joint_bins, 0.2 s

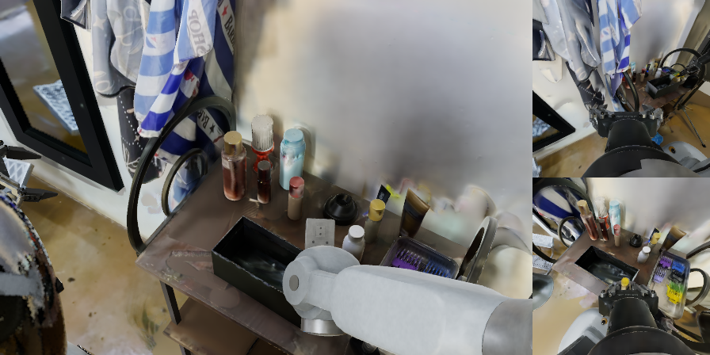R joints -122 -66 73 122 144 -9 34, 442 -24 125, 42 26 -87, 52 -85 0, 23. L joints 143 -53 -114 -122 -52 34 52, 300 458 233, 75 -31 -59, -39 -92 -3, 102. Camera 17 -229 947, 54 38 -75, 58 -82 0

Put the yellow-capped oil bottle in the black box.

127 128 128 128 127 129 128 26 128 128 128 128 128 128 128 255
